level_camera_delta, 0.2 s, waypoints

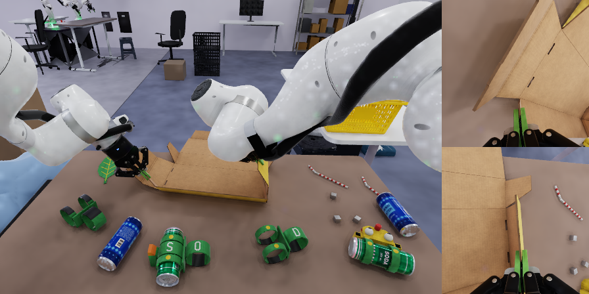R 136 476 661, 53 79 30, 85 -51 -14, 4. L -241 527 643, 48 87 11, 70 -45 55, 4. Camera 595, 1 54 84, 100 -1 0

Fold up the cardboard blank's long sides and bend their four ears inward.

R495511498499500501496 L506498514483512510496
